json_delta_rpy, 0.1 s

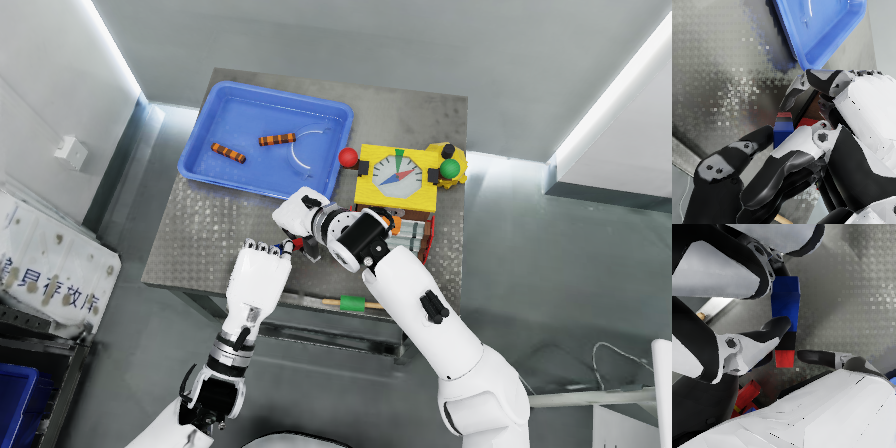R 482 80 74, -15 6 -99, 61 79 -4, 21, tips -5 116 210, -5 154 203, -15 117 145, -33 120 143, -51 125 142. L 453 104 106, 69 -30 -66, 55 -38 74, 14, tips 86 107 175, 86 153 180, 74 120 126, 90 120 117, 107 125 111. Camera 220 -48 799, 40 9 -91, 21 -98 0

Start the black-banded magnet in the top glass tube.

{"right": {"position": {"x": -0.6, "y": -0.1, "z": 10.0}, "rotation": {"roll": -0.3, "pitch": 0.2, "yaw": -0.1}, "grip": 0.26}, "left": {"grip": 0.00}}
